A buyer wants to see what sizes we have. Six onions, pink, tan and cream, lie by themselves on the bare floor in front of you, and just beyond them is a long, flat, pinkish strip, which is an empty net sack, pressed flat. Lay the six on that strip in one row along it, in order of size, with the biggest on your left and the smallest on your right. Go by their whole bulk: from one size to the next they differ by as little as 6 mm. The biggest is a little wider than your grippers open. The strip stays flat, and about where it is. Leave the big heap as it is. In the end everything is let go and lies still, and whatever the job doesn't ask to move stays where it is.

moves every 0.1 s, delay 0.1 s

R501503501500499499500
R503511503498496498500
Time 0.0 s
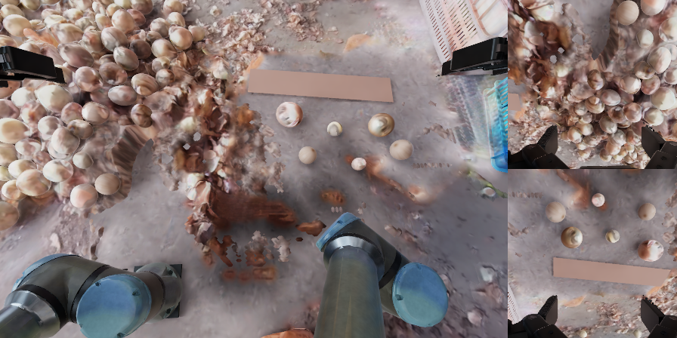C570 R591583328496587549400498494088 L410580319498586551400502492088

R506524507496491496500
R508537510494485494500
R509549512494480492500
R508558513492476490500
R506567512491473489500
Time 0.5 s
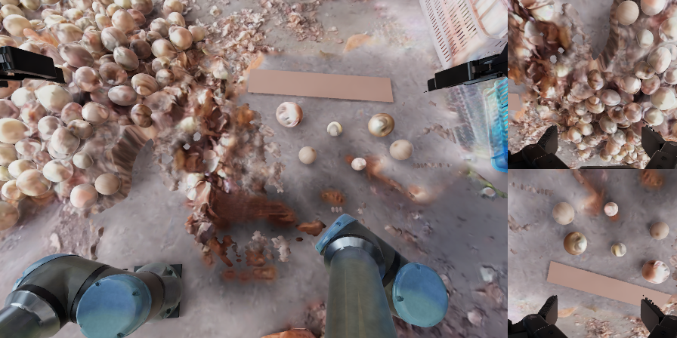C570 R594597332495591541404506474088 L410580319498586551400502492088

R503574509490470489500
R500579505490468490500
R497581501489466490500
R493581496489465490500
R491579490489465491500
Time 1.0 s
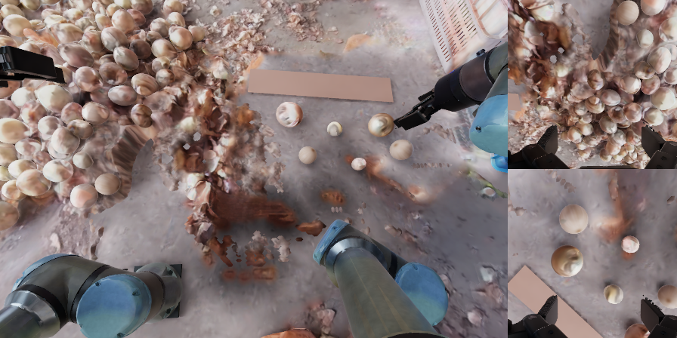C570 R595631335495597524429513431088 L410580319498586551400502492088

R488575486490466492500
R488568482490468494500
R487561480491470495500
R488551480492474496500
R489541482493478497500
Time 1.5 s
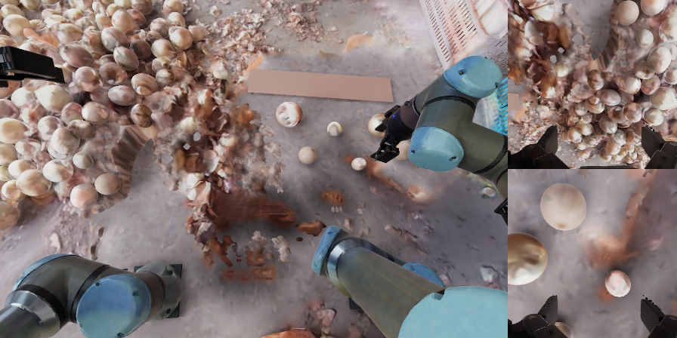C570 R590663328498600506474505404088 L410580319498586551400502492088

R492530485495484498500
R495519490497490499500
R498508495499496499500
R500502499
hold
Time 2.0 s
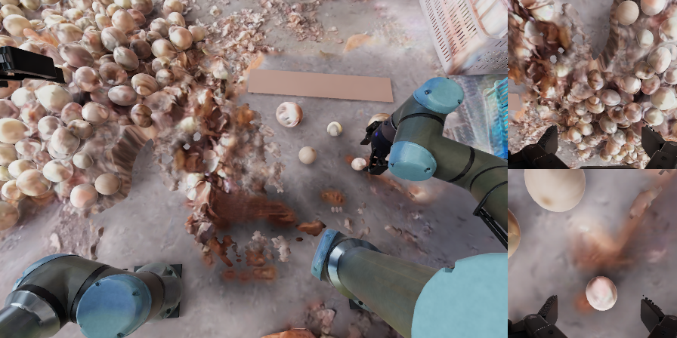C570 R587673323500600500493500400088 L410580319498586551400502492088

hold
hold
R499506499500500500477
R499512497500500500477
R499517496500500500478
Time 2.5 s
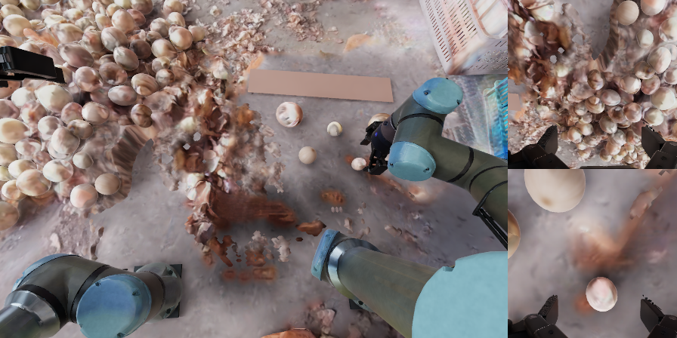C570 R587674323500600500493500400079 L410580319498586551400502492088

R499514496500500500494
R500514498
R500515499
R500517499
R500512499
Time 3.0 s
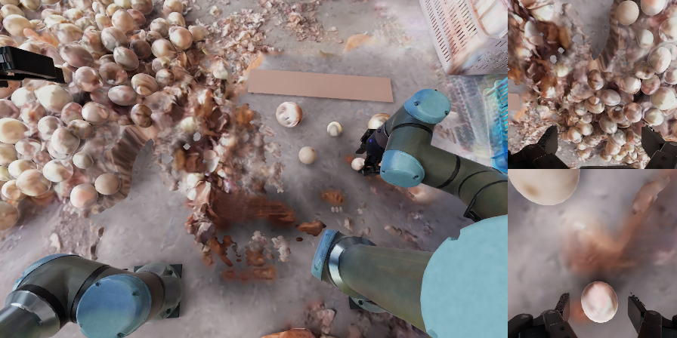C570 R587681322500600500493500400065 L410580319498586551400502492088

R500508499
R500506500
R500504500500500500460
R500501500500500500460
R500499499500500500460
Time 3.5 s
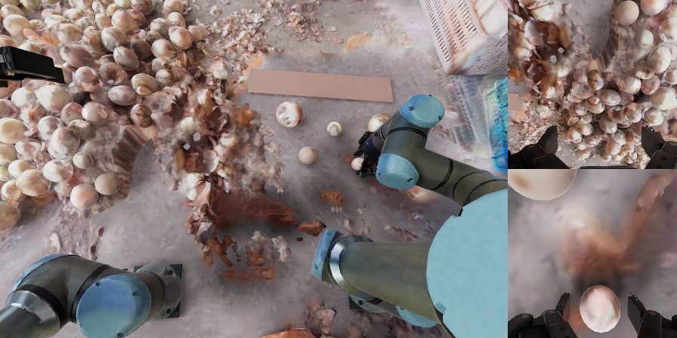C570 R587684322500600500493500400057 L410580319498586551400502492088

R500499499500500500460
R500498500500500500460
R500497500500500500460
R500487500500500500460
R500478501
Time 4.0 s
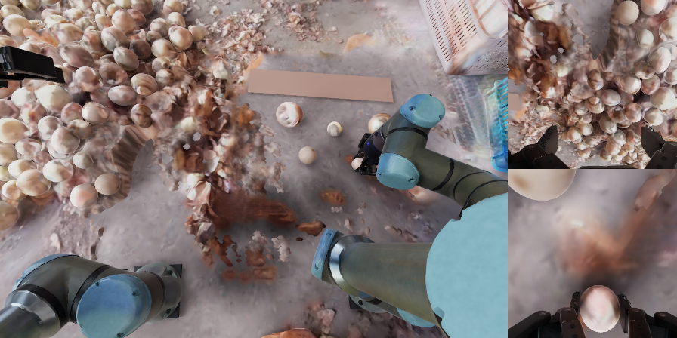C570 R586683321500600500493500400042 L410580319498586551400502492088

R503460507
R506450513
R512444527
R516448535
R512468526
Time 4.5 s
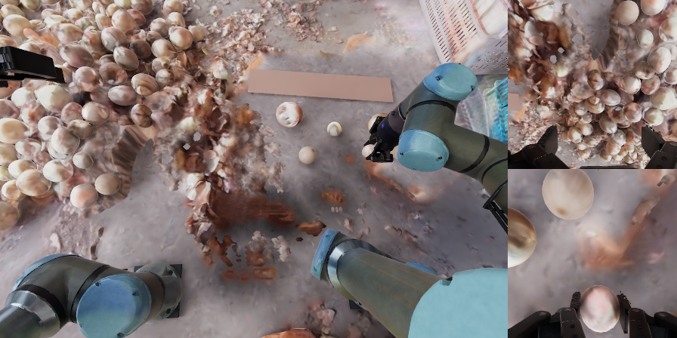C570 R589665327500600500493500400042 L410580319498586551400502492088

R505486511
hold
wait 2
R503499506
R510498521
R520498543
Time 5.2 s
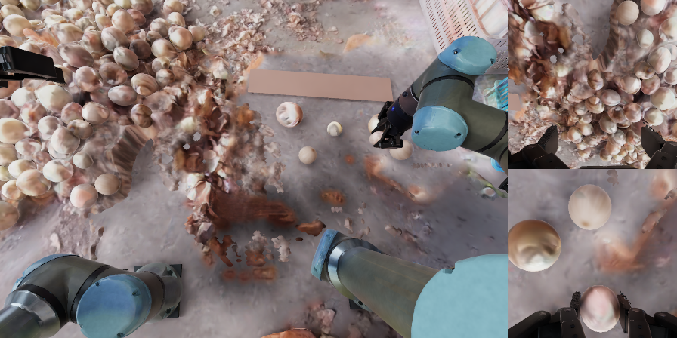C570 R592659333500600500493500400042 L410580319498586551400502492088

R530500565
R537506581
R542515591
R543525594
R542534592
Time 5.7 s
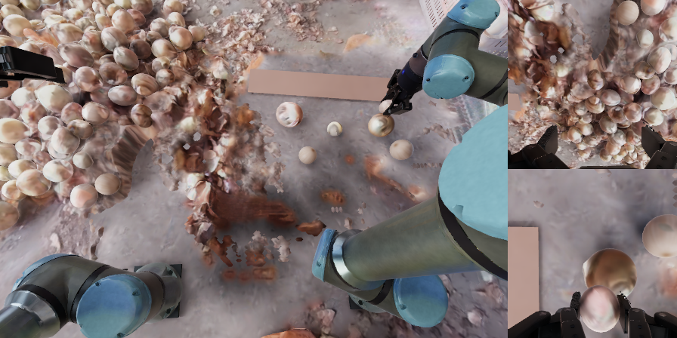C570 R606661366500600500493500400042 L410580319498586551400502492088

R538540583
R532541570
R524536552
R515525532
R507512514
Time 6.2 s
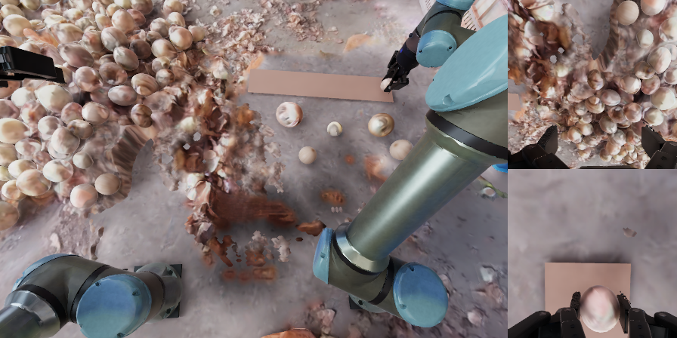C570 R621678398500600500493500400042 L410580319498586551400502492088

R502503504
hold
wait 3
R500506500
R500512500
R500512500500500500534
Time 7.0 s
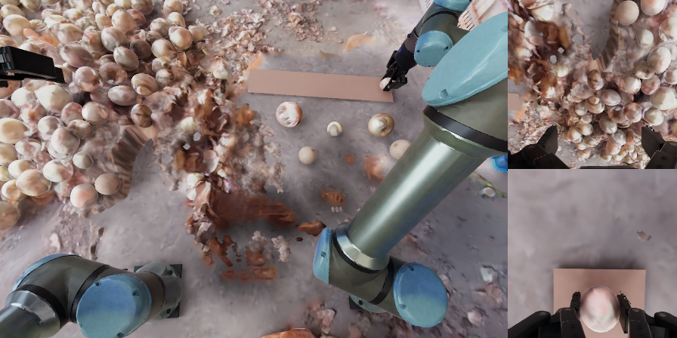C570 R622681400500600500493500400042 L410580319498586551400502492088

R500508499499500500534
R500503499500500500534
R500501499500500500527
R499498500500500500515
R500495500
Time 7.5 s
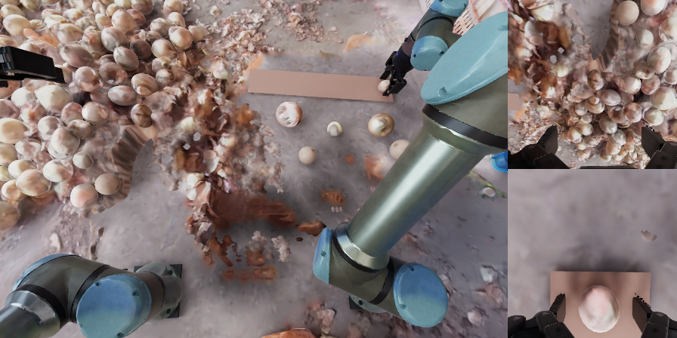C570 R622684400500600500493500400075 L410580319498586551400502492088

R500485500
R500477500
R495459496
R489448491
R490461492
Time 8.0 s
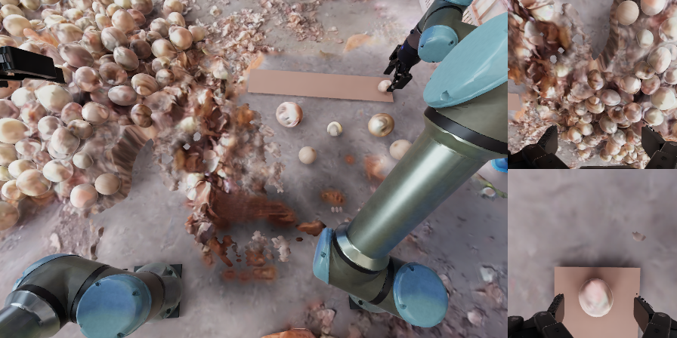C570 R621674399500600499493499400076 L410580319498586551400502492088

R495482497
hold
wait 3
R492500495
R471501483
R443503465
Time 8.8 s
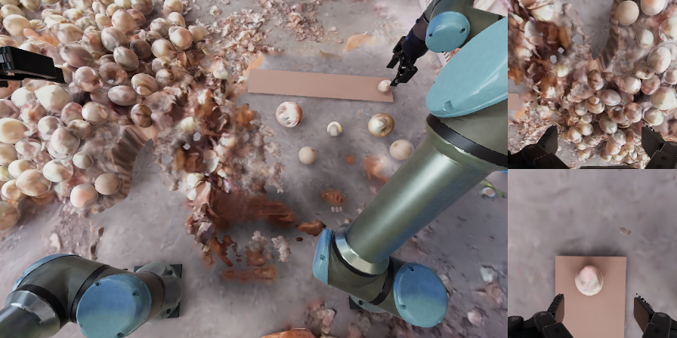C570 R618667397500600499493499400076 L410580319498586551400502492088

R420504446
R410507430
R412510421
R422512420
R440512430
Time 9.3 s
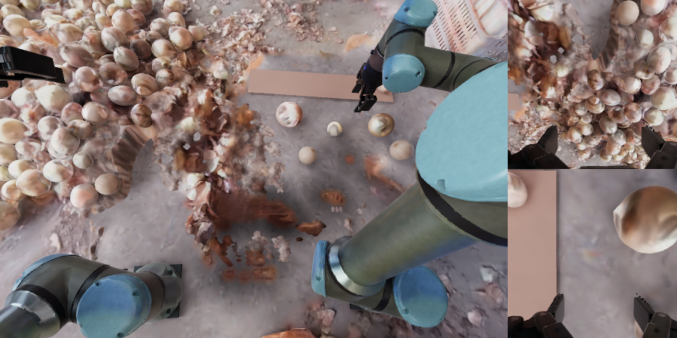C570 R582670369500600499493499400076 L410580319498586551400502492088

R462508452
R484504478
R496500495
hold
hold
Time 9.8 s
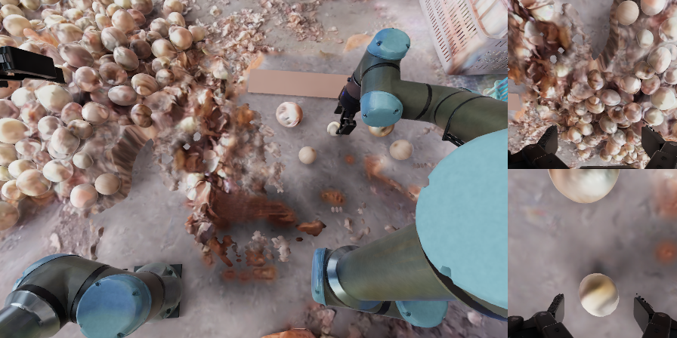C570 R570673354500600500493500400076 L410580319498586551400502492088

hold
R500506499
R500512499
R500517499
R500517499
R500518499
R500518499
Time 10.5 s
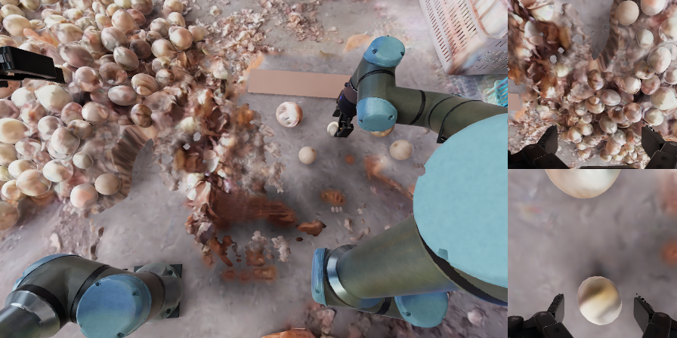C570 R570678354500600500493500400076 L410580319498586551400502492088

R500512499
R500507499
R500505499
R500504499500500500460
R500502499500500500460
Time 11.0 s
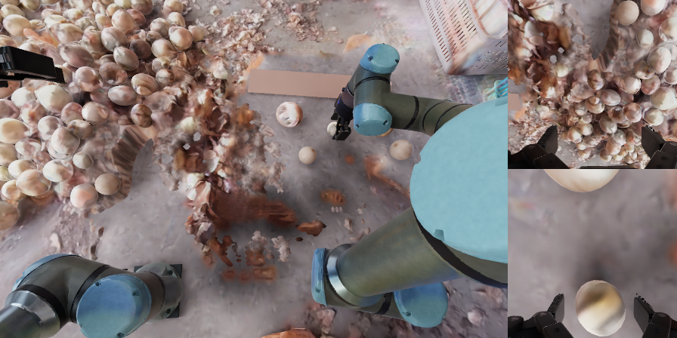C570 R570683354500600500493500400076 L410580319498586551400502492088

R500500499500500500460
R500499500500500500460
R500498500500500500460
R500497500500500500460
R500487501500500500460
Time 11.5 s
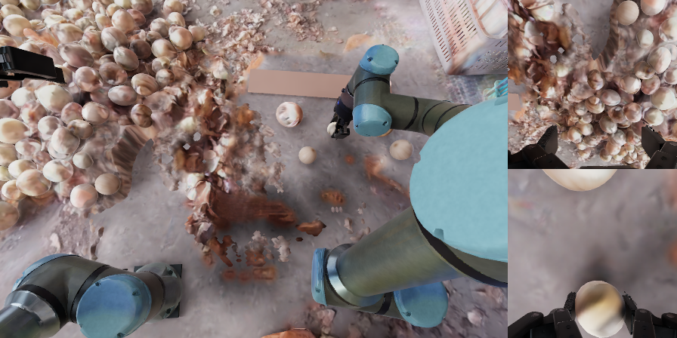C570 R569683353500600500493500400052 L410580319498586551400502492088

R500478501
R505460507
R509450512
R508462511
R503484505
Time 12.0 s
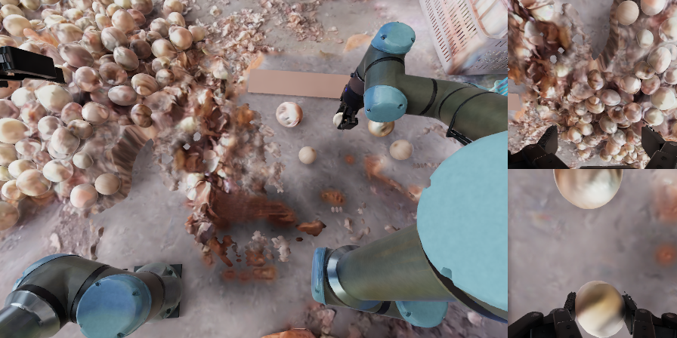C570 R571669356500600499493499400052 L410580319498586551400502492088

hold
hold
R504500507
R514502526
R529504551
R542510571
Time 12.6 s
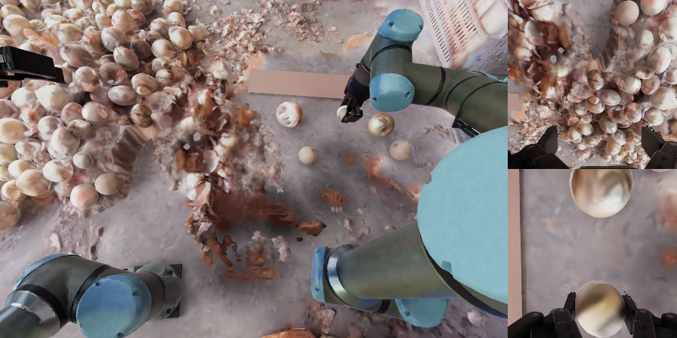C570 R574667362500600500493500400052 L410580319498586551400502492088

R552516580
R557522579
R557525570
R549524555
R533518535
